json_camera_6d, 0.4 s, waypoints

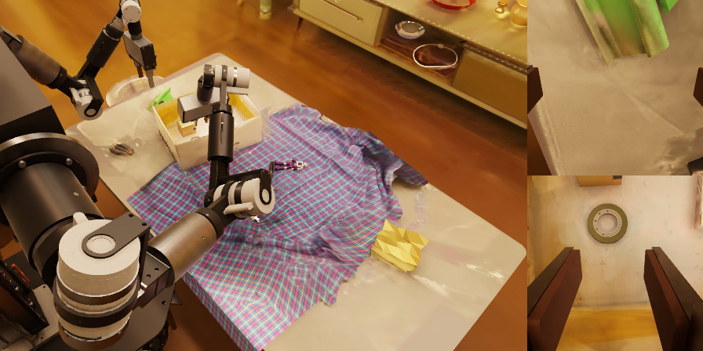R -202 -175 1317, -20 27 94, 90 -34 29, 29. L -430 -352 1500, -2 69 72, 63 57 -53, 74. Camera 1014, 0 -67 -75
{"right": {"position": [-0.202, -0.175, 1.317], "rotation": [-0.395, -0.901, 0.178, 0.896, -0.336, 0.289], "gripper": 0.029}, "left": {"position": [-0.430, -0.352, 1.500], "rotation": [0.774, -0.447, 0.447, 0.632, 0.566, -0.529], "gripper": 0.074}}

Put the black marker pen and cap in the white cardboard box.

{"right": {"position": [-0.063, -0.123, 1.257], "rotation": [-0.080, -0.962, 0.260, 0.996, -0.069, 0.048], "gripper": 0.027}, "left": {"position": [-0.430, -0.352, 1.500], "rotation": [0.774, -0.447, 0.447, 0.632, 0.566, -0.529], "gripper": 0.074}}
